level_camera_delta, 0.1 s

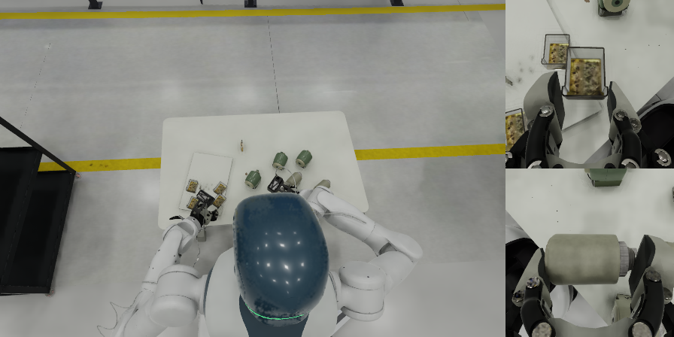R 130 1168 396, -52 77 36, 57 0 82, 86. L -143 1200 362, 48 52 70, 82 0 -57, 48. Camera 1298, 2 91 41, 100 -2 0

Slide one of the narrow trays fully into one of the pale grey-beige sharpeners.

R488472512500500502459 L524485501500501499481
